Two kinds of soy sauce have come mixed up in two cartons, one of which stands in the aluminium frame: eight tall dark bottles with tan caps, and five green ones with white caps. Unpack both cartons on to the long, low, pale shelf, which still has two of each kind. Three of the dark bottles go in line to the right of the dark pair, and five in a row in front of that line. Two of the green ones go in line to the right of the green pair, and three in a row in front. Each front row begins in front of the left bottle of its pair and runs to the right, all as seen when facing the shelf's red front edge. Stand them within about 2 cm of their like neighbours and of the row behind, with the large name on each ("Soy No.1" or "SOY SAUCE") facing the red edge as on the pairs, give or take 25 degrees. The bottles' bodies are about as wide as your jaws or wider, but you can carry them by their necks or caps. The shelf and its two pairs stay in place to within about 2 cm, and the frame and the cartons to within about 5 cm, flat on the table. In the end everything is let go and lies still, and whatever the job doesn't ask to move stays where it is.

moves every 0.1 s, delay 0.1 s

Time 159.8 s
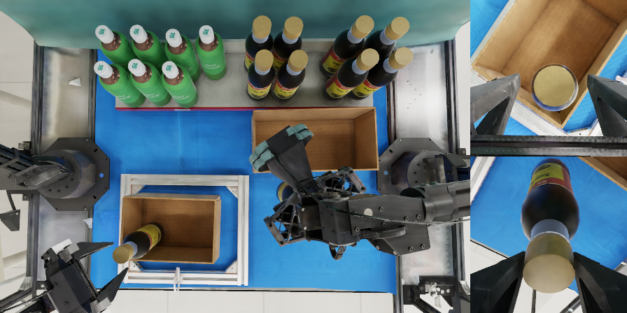C586 R527635238502600501583498555035 L438652209550581532554499416053

R502475501
R501488500
R500491500
R500491500
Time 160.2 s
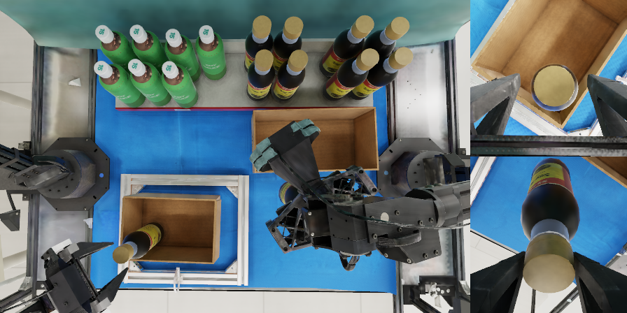C586 R527629238502600501583498555035 L438652209550581532554499416053

R501490500
R501493501
R501495501
R501496500
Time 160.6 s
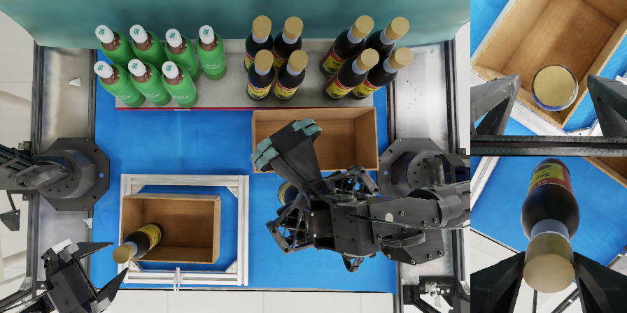C586 R527627238501600501583499556035 L438652209550581532554499416053

R501496500
R501498500
hold
hold
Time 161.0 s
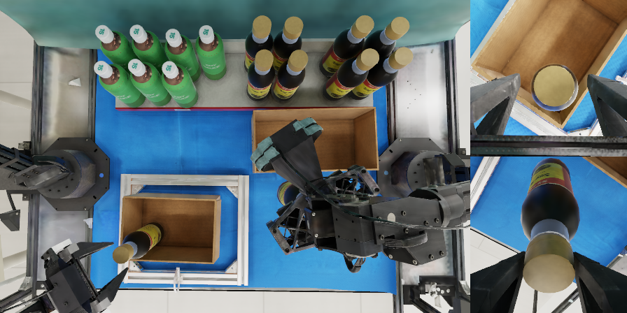C586 R527627238500600501583500556035 L438652209550581532554499416053

hold
hold
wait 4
R503501506500494499490
R505501513500489499490
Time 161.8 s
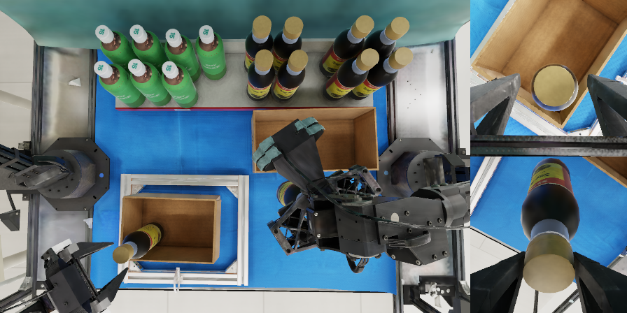C586 R527626238499600501582500557035 L438652209550581532554499416053

R507501524501485500490
R509501530501483500490
R510502536501483499490
R511502539501483499490
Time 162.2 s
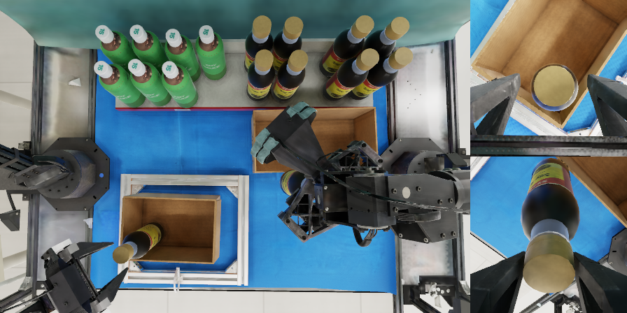C586 R530626247499600501567500574035 L438652209550581532554499416053

R508502530501488499490
R509502530500489499490
R509502533500486499490
R508503531500488499490
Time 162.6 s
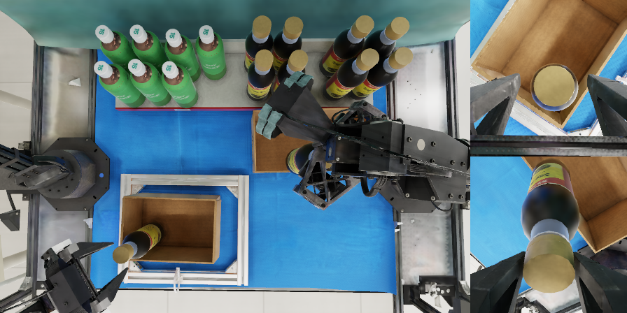C586 R533626258499600501555500584035 L438652209550581532554499416053

R509502534501489499490
R510503535500486499490
R509503531500488499490
R509503534500488499490
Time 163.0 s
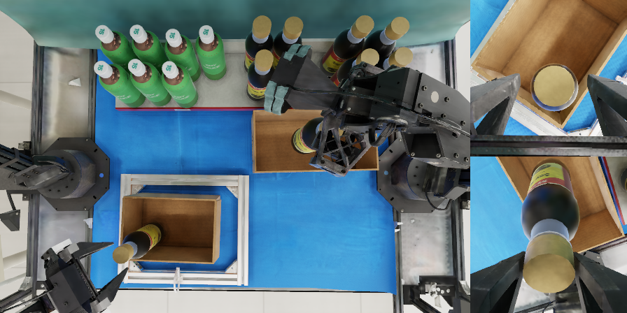C586 R537626270499600501540500592035 L438652209550581532554499416053

R509502535500485499490
R507502528500488499490
R507503530500487499490
R507502533500483499490
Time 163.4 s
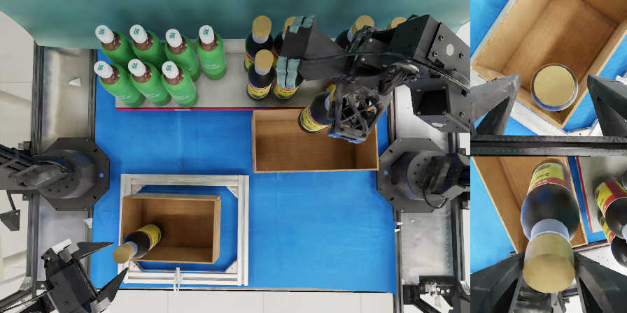C586 R540626282499600501524499597035 L438652209550581532554499416053

R507503536500481499490
R506505536500482498490
R504507533500481498490
R503509530499481498490
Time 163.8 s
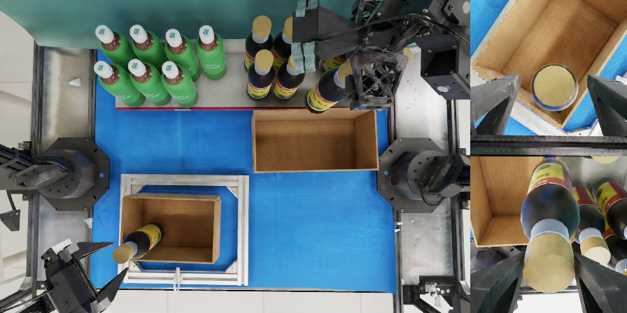C586 R544626293499600501500499600035 L438652209550581532554499416053

R501510526499481499490
R500510523499481499490
R497510520499480499490
R495511518499480499490
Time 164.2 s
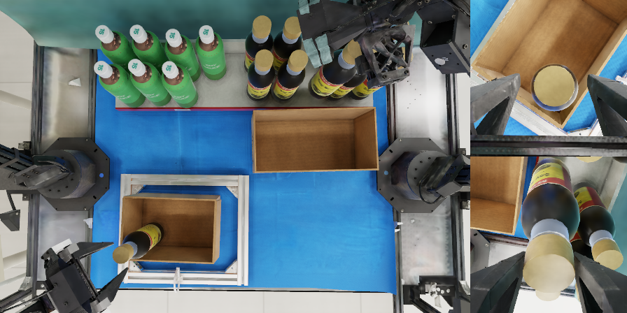C586 R547628303500600501472499596035 L438652209550581532554499416053

R495513517499481500490
R495515516499482500490
R495518516499483499490
R496522516498484498490
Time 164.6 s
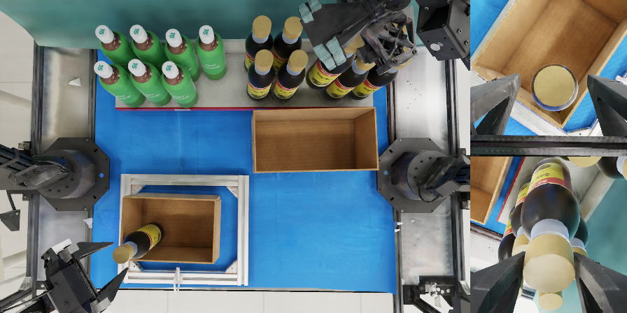C586 R546629308498600502453497588035 L438652209550581532554499416053

R495524515498486498490
R495523515498487498490
R494523516498488498490
R493523516498489498490
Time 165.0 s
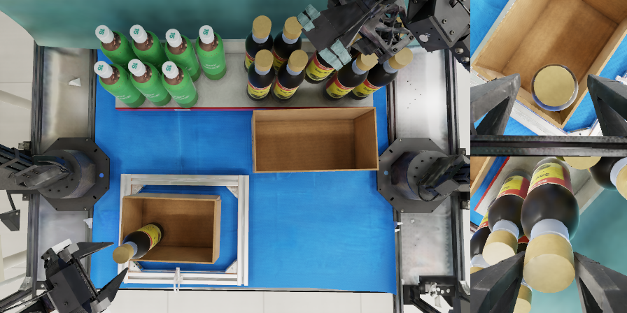C586 R545634313498600502437497578035 L438652209550581532554499416053

R493523516498491498490
R494522515498493498490
R495522515498495498490
R495522514497496498490
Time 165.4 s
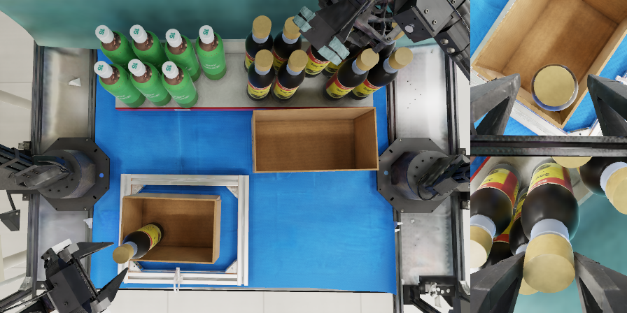C586 R544639318498600502429497571035 L438652209550581532554499416053

R496518511497498498490
R498516509497499498490
R497514507
R497513507
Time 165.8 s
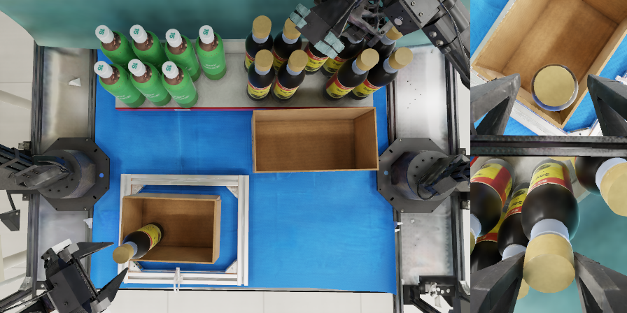C586 R543643322499600501428499569035 L438652209550581532554499416053

R497512506498499499490
R498513506
R499514505
R499514505
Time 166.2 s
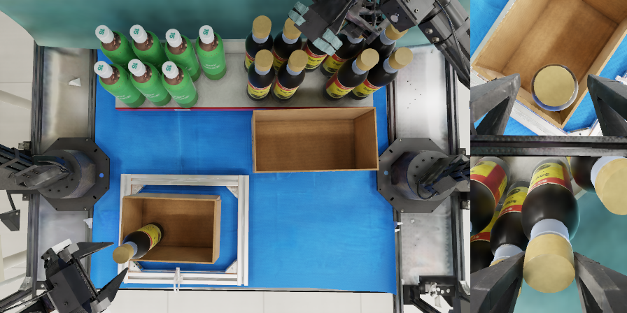C586 R543645324499600501428498569035 L438652209550581532554499416053

R499513503
R499511501
R499509500
R499509501
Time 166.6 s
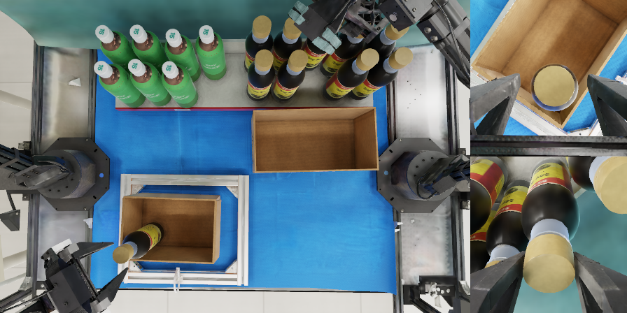C586 R543646324499600501428498569035 L438652209550581532554499416053

R499508501
R499508501
R499506500
R499504499
